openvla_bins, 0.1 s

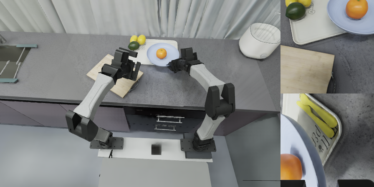R 179 -181 990, -21 -24 95, 28 91 29, 8. L -59 -109 879, 31 -25 92, 92 34 -21, 74. Camera 861, -2 -49 -87

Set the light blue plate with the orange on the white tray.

127 118 134 130 128 128 0 128 128 128 128 128 128 254
